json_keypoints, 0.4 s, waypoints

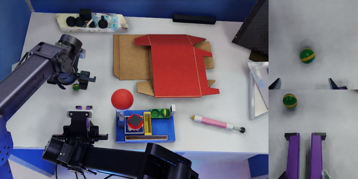R 276 129 25, 81 2 -59, 1 -100 -2, 40. L 402 168 78, 20 -3 -98, -15 -99 0, 58. Camera 6 4 868, 43 -5 -90, -1 -100 5
{"right": {"points": [179.2, 126.6, 95.9, 275.9, 159.2, 25.8, 276.3, 98.7, 24.4]}, "left": {"points": [377.0, 171.1, 195.9, 395.6, 129.1, 78.3, 407.5, 206.2, 78.6]}}

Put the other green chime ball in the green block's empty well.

{"right": {"points": [179.7, 122.7, 81.8, 278.1, 144.7, 13.3, 277.9, 101.1, 12.9]}, "left": {"points": [375.4, 171.8, 195.5, 395.0, 130.0, 78.2, 406.6, 206.7, 78.4]}}
